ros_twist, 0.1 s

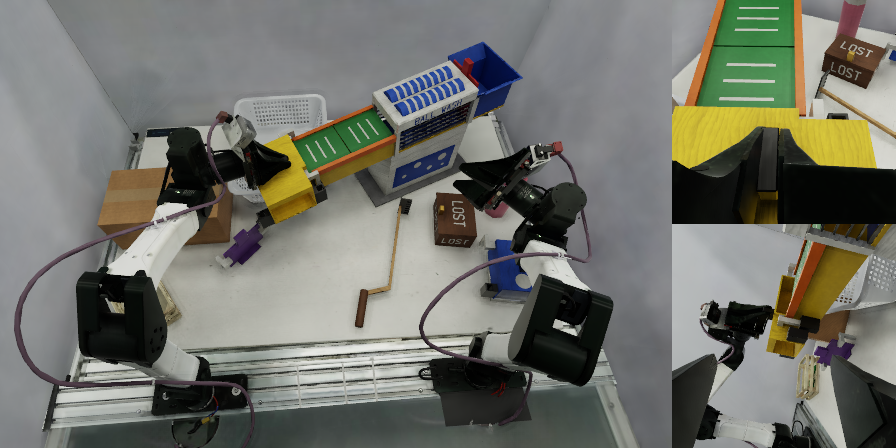R 338 -282 282, 76 65 8, 23 -14 -96, 83. L 406 89 284, 37 -93 -5, -93 -37 -1, 12. Camera -141 10 932, 51 -3 -86, -7 -100 -1

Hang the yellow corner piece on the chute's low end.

right_twist: {linear: {x: 0.000, y: 0.000, z: 0.000}, angular: {x: 0.00, y: 0.00, z: 0.00}}
right_gripper: {position: 0.084}
left_twist: {linear: {x: 0.000, y: 0.000, z: 0.000}, angular: {x: -0.06, y: -0.04, z: -0.01}}
left_gripper: {position: 0.000}
